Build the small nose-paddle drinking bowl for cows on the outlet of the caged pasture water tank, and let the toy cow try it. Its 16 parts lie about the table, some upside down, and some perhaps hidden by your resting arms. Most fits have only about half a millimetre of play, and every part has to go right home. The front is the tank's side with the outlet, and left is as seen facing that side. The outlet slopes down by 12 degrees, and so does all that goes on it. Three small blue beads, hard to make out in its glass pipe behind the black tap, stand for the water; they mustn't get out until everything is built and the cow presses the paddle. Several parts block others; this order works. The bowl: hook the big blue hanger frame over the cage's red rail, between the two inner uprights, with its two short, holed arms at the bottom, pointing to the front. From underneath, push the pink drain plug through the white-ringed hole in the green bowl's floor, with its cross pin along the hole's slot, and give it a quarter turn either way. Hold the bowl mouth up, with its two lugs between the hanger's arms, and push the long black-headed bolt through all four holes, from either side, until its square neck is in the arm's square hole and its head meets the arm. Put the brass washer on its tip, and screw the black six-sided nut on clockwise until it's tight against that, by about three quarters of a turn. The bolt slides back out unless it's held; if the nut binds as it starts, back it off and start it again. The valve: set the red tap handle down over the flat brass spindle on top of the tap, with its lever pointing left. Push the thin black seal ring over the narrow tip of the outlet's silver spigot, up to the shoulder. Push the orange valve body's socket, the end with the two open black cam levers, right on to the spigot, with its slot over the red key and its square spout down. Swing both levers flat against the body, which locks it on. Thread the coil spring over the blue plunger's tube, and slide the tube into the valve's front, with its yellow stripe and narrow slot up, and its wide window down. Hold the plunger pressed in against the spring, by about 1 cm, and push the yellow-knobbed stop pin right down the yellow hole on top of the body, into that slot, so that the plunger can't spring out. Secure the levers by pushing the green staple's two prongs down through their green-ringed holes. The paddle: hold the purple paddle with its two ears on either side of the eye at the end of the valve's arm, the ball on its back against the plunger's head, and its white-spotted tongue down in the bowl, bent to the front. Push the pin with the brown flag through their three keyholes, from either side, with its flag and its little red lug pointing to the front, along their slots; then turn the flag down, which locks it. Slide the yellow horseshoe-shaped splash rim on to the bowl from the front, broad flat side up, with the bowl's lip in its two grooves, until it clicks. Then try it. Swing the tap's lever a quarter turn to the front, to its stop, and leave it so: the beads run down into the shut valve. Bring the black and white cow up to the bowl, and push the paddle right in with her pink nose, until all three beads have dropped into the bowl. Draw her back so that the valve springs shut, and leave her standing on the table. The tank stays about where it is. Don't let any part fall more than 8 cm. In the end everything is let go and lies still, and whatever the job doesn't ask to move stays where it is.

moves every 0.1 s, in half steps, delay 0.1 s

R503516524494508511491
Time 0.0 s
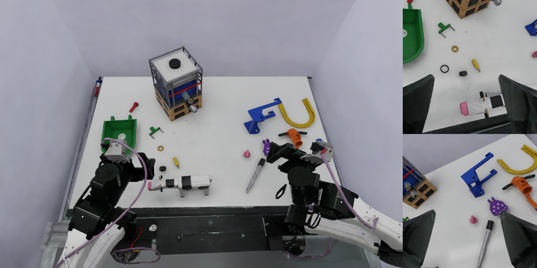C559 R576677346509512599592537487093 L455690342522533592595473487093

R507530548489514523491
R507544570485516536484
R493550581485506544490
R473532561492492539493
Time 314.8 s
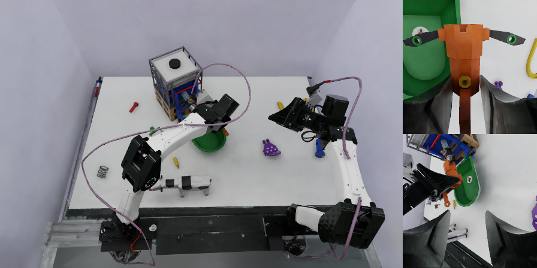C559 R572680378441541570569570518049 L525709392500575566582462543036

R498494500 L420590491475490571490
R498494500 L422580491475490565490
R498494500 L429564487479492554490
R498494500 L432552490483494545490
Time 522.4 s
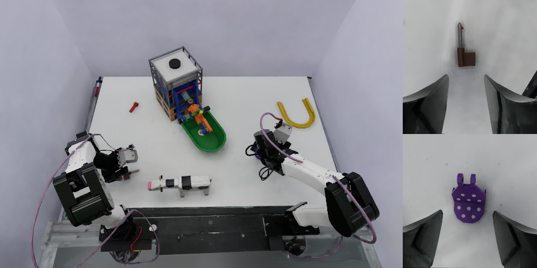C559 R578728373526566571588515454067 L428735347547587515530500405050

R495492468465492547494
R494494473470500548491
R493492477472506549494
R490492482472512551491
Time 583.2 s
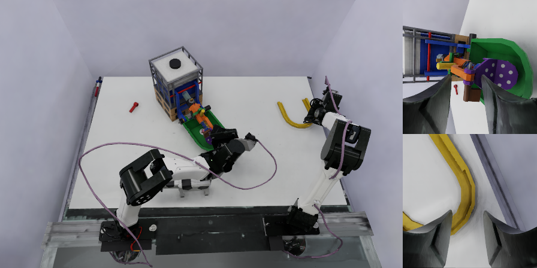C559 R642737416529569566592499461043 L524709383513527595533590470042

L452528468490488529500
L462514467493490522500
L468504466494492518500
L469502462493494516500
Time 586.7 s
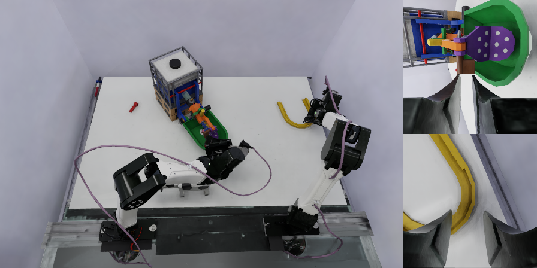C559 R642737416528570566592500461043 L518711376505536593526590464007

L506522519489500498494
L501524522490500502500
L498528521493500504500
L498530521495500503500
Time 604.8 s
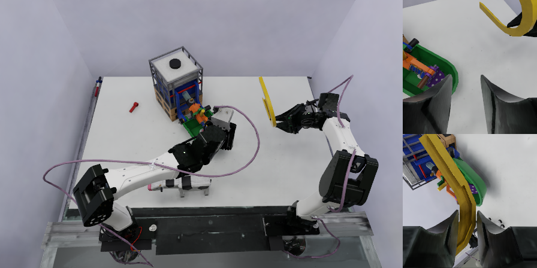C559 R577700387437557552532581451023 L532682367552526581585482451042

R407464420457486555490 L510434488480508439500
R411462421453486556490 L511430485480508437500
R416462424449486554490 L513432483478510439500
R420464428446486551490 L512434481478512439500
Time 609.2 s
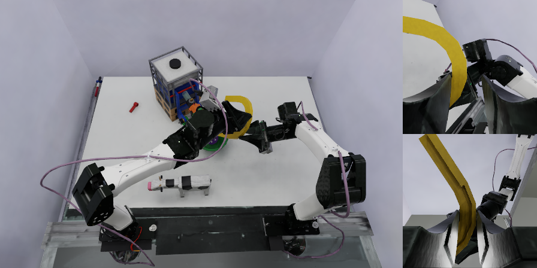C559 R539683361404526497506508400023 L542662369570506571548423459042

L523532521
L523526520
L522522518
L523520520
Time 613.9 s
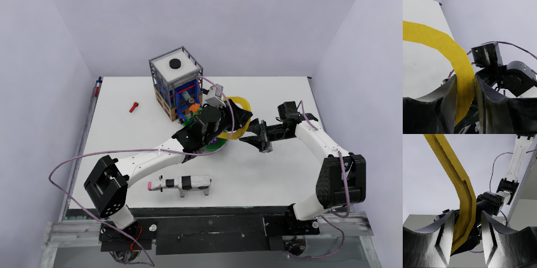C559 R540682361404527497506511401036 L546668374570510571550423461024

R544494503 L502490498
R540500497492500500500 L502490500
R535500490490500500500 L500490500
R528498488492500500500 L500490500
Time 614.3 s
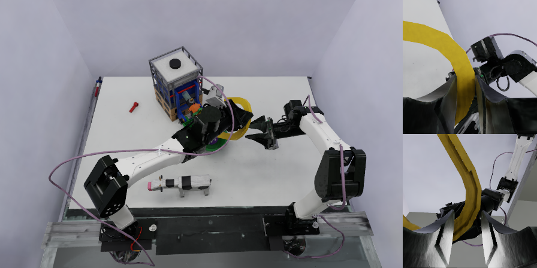C559 R546681363404527498505512401036 L546668374571510570550423460024

R526498490492500500500 L500490502
R523498493492500500500 L500492502
R524500497490500500500 L500492502
R524502497489500498500 L500496500
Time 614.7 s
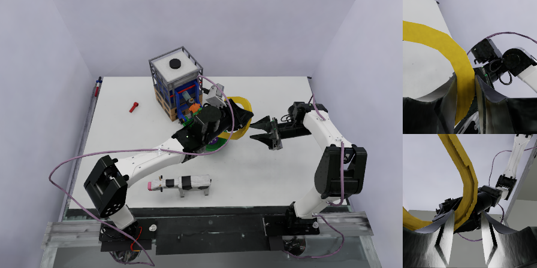C559 R549680362404527498505513401036 L546667374571509570550423460024

R520502496489500498500
R513504495489500498500
R509506494489498498500
R505508497489498498500
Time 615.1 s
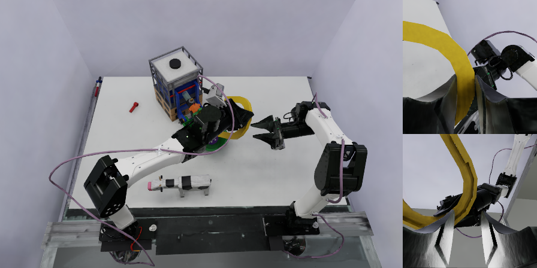C559 R551679362403526498505513401036 L546667374571509570550423460024

R506508499489500498500
R506508499489500496500
R506508499491500496500
R504508499493500497500
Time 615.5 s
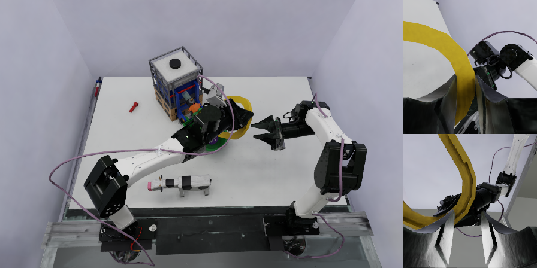C559 R551679362403526497505510401036 L546667374571509570550423460024

R502506500
hold
hold
hold
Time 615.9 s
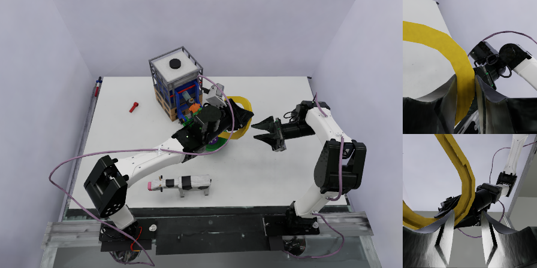C559 R551680362404527497506508400036 L546667374571509570550423460024

hold
R510522518508500492500 L509522484491504504490
R521544538517498484500 L517546466479508509490
R524550544520498481500 L518554461476508511490
R528560551528496477500 L522566452480512521490
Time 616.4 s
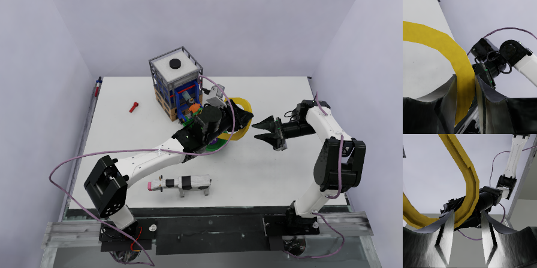C559 R554684366405531498506510401036 L547670372571514569551423462024

R527566549531494475500 L524574450486516528490
R524556544530494477500 L520566459492514526490
R525564550531494475500 L518568461497516533490
R528566553533494472500 L518572461502518538490
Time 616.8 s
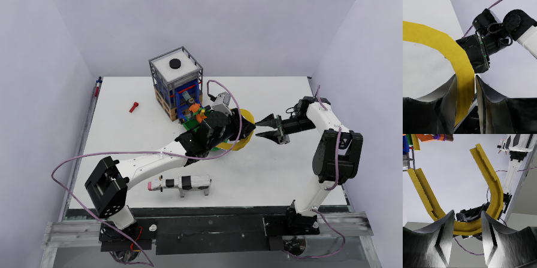C559 R557693372409541499509519402036 L549676365574524563556427462024

R525558550531494475500 L517568467504518536490
R529562555531494475500 L517578467506520538490
R531566557533492472500 L518590469507520541490
R528558553529492475500 L517588474504518538490
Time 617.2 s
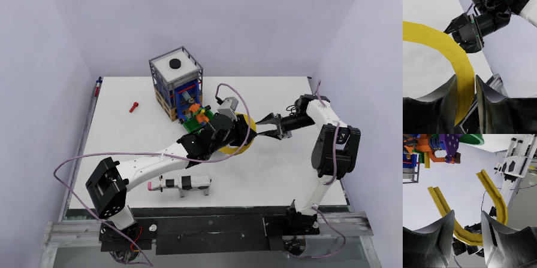C559 R561701379414551502515528405036 L551680361575530559562437454024

R531564557531492475500 L516592472505518542490
R531566559533492472500 L514590470508520543490
R528558553529492475500 L513580475506518538490
R521540538524494480500 L510588469509520541490
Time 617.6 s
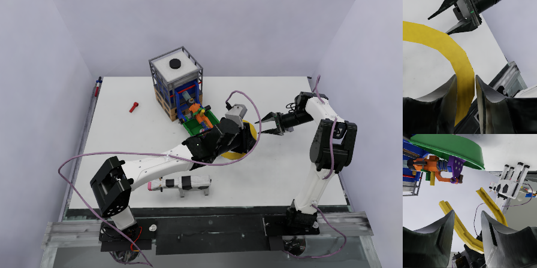C559 R565710386420560504522535409036 L553687357574539554567449445024

R511520524518496488500 L509598467510520547490
R505508515513498493500 L506608464512522553490
R503502514511500495500 L502614465515522556490
R503500514510500498500 L491622469515518558490
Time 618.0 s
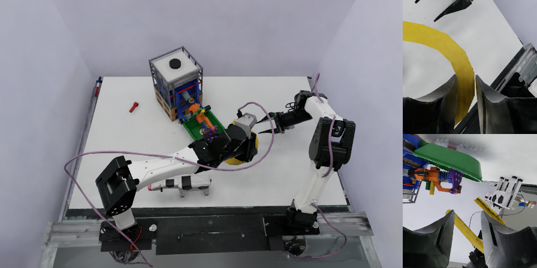C559 R566713387423563505525537411036 L554695351573549548567465435024

R503500512510500498500 L484626473515516560490
R502498510508500498500 L478624476513512559490
R502498508506500499500 L477616480510510553490
R501498504 L477604487508506547490
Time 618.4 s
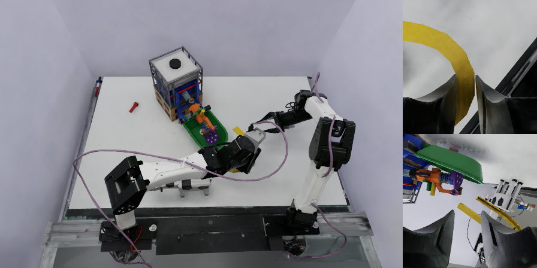C559 R567713388423564507525540412036 L553708346565561546566484427024

R500496502 L478584493506504538490
L480574500505502530490
L480566504503500522490
L481564508502498520490
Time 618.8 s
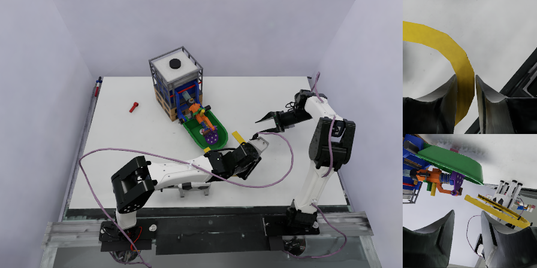C559 R567713388423564507525540412036 L552714345560566546565493424024

L479568509500498518490
L479572509500496518490
L477574509500496518490
L479576507500496516490
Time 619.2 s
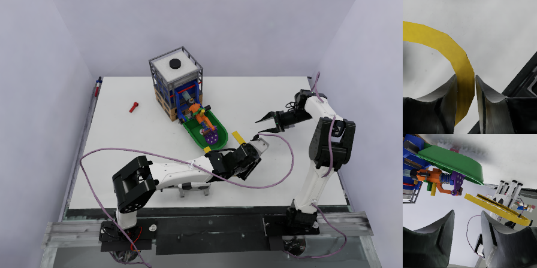C559 R567713388423564507525540412036 L552716345559567546565496424024

L479574507500496516490
L481566506499496515490
L483560506499496515490
L483554506499496513490
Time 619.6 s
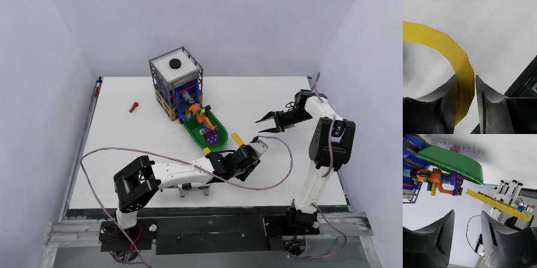C559 R567713388423564507525540412036 L551718345558568546564497423024

L483554506499496513490
L483554506499496513490
L483550506499496513490
L487534505500496508490
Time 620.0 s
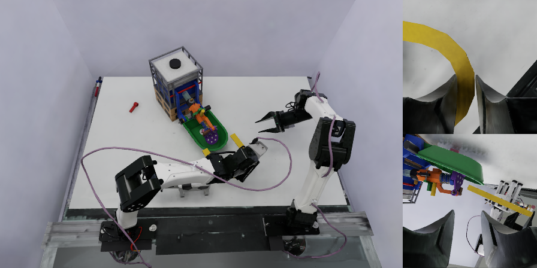C559 R567713388423564507525540412036 L550723345555570545565499424024

L493512506
L499496504
L501492504
L500492502
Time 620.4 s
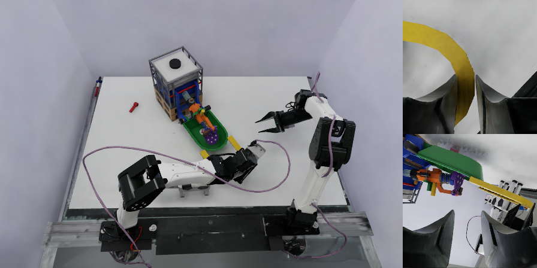C559 R567713388423564507525540412036 L549726346553571546566500425024

L500494500
L500494498
L502494498
L502494498
L500494498
L500494498
L500494498
L501498504
L502500508498502500490
L503502514
L503504516
L505506513
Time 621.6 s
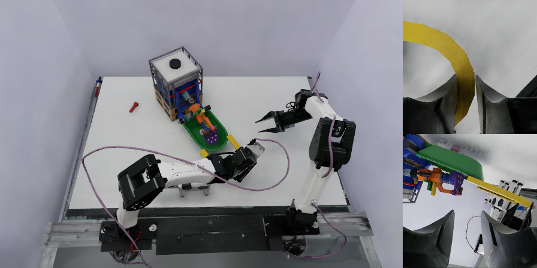C559 R567713388423564508525541412036 L548726348552571547567501426024

L508508508
L508508507
L508510507
L509510504
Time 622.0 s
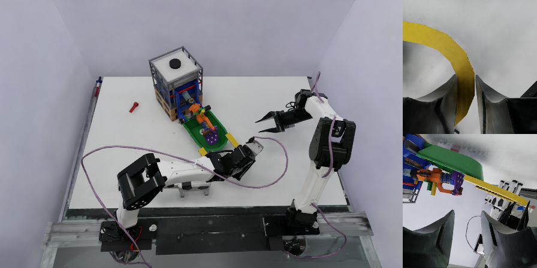C559 R567713388423564508525541412036 L547726349552571548567501426024

L511510502
L510510500
L510512498
L510510498
L510512498
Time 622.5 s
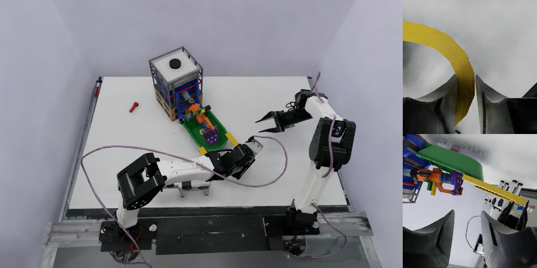C559 R567713388423564508525541412036 L547725350552571547567501425024

L508512498
L506510501
L504506499
L504496501
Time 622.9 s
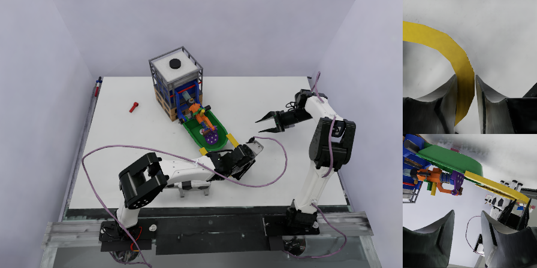C559 R567713388423564508525541412036 L548728350553572546565500424024

L504494501
L504494499
L502496500
hold
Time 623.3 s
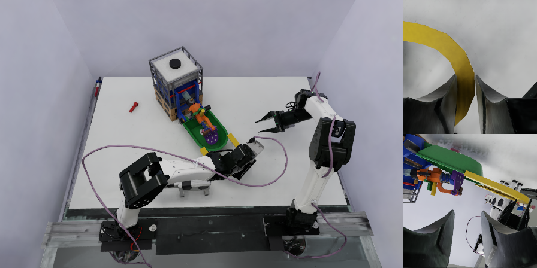C559 R567713388423564508525541412036 L549727350553571545565500424024

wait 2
L500500502
L500500502498498502490
L501502504
L498504502498496502490
L495508503
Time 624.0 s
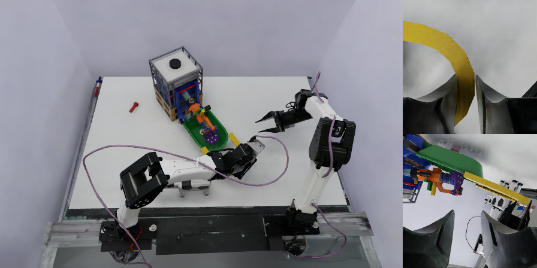C559 R567713388423564508525541412036 L549726350553571545565499424024

L495508505498496502490
L495506505
L495506507496496501490
L495506505
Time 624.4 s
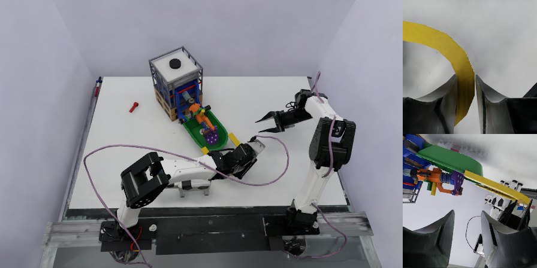C559 R567713388423564508525541412036 L550727350553571545566499424024

L495506503
L494506501
L493506504
L491506506
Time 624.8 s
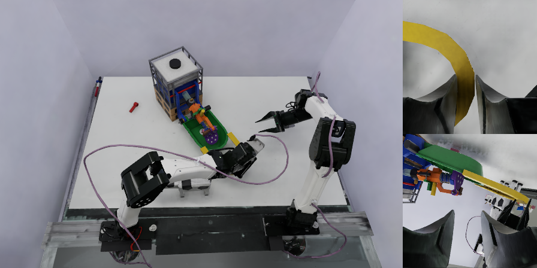C559 R567713388423564508525541412036 L549727351553572546566499425024

L492506508
L491506506
L493506504
L493506504
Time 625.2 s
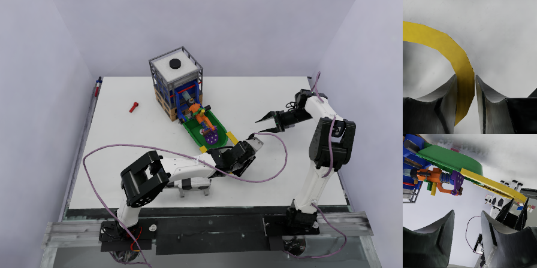C559 R567713388423564508525541412036 L548727353552572546567498426024

L491506506
L491506506
L489506507500502502490
L491506506
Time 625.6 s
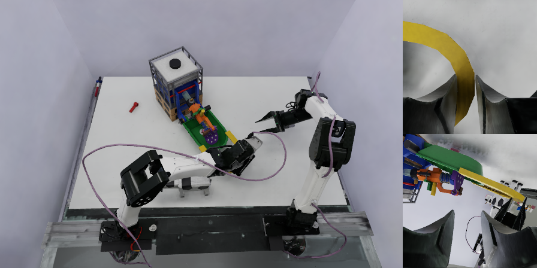C559 R567713388423564508525541412036 L548727354552572546568498426024

L491506506
L493506504
L492506502
L494506499
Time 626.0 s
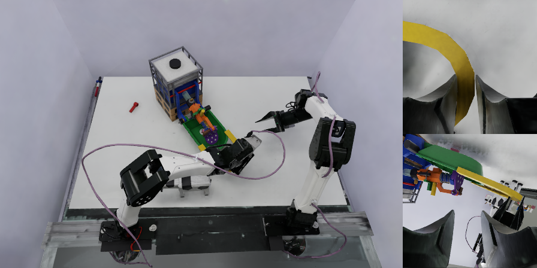C559 R567713388423564508525541412036 L547727355552572546568498426024

L495506497
L495506497
L495506497
L495506497
L495506497
L495506497
L496504499
L495504497
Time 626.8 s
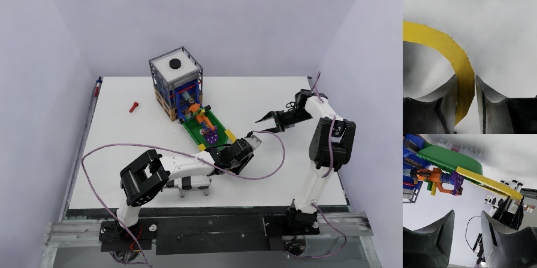C559 R567713388423564508525541412036 L547727355552572546567500425024

L495502497
L497502497
L497500497
L497500497
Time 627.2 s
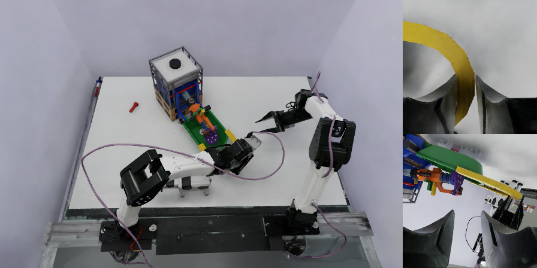C559 R567713388423564508525541412036 L547728355552572546567500425024

L497500497
L497500497
hold
L497500497
L497500497
hold
L496500499
L494502499496500501490
L492502500
L492502502
L491504504
L492504508
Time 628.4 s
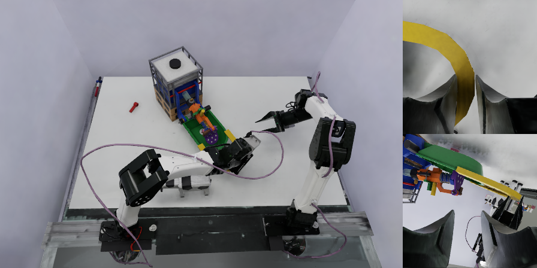C559 R567713388423564508525541412036 L547727355553572545566498425024

L490504510
L488506511
L490506510
L490506510
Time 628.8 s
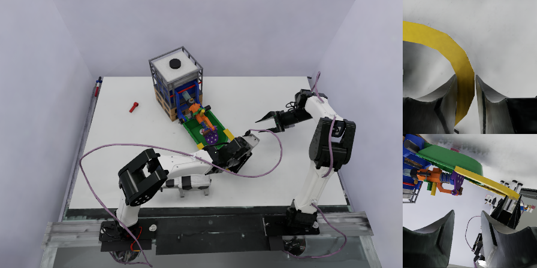C559 R567713388423564508525541412036 L545727356553572545567498426024

L490506510
L490504512
L492504510
L493504508
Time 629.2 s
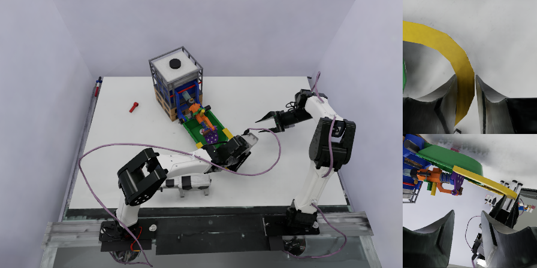C559 R567713388423564508525541412036 L545727357553572545567497426024

L495504505
L497504505
L495504505
L495504505
L497504505
L497504503
L498504502
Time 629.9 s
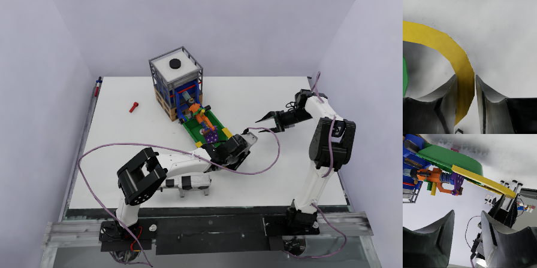C559 R567713388423564508525541412036 L544727358553572545567498426024

L498504500
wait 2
L496502509
L491502516
L489502523
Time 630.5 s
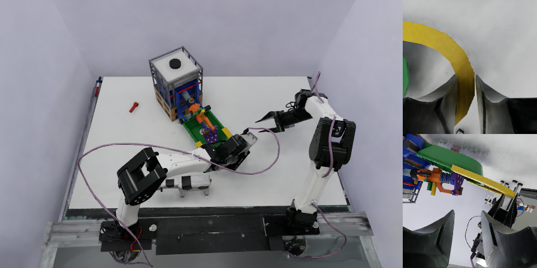C559 R567713388423564508525541412036 L544727358552572545566498425024

L487502525
L488502527
L486502530500500502490
L485502532
